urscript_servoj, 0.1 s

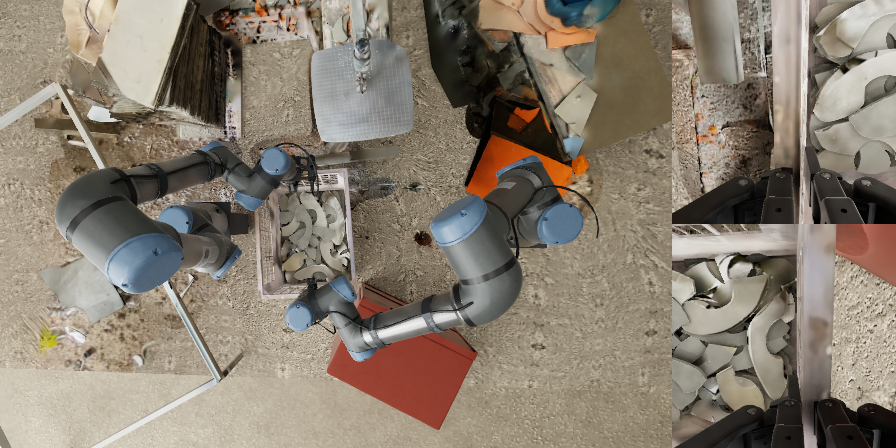R joints 29 -135 -77 -59 90 -155, -243 156 296, 0 -1 -100, -100 -6 0, 8. L joints -131 -98 -144 -27 90 46, 173 230 274, 0 0 -100, -100 -5 0, 10. Camera -1 -3 1437, 0 7 -100, 0 -100 -7
servoj([0.5139, -2.3538, -1.3360, -1.0350, 1.5731, -2.7038]) # right
rq_move(233) # right
servoj([-2.2799, -1.7143, -2.5203, -0.4798, 1.5744, 0.7994]) # left
rq_move(225) # left

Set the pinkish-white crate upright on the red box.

servoj([0.5142, -2.3495, -1.3349, -1.0315, 1.5717, -2.7042]) # right
rq_move(255) # right
rq_move(255) # left
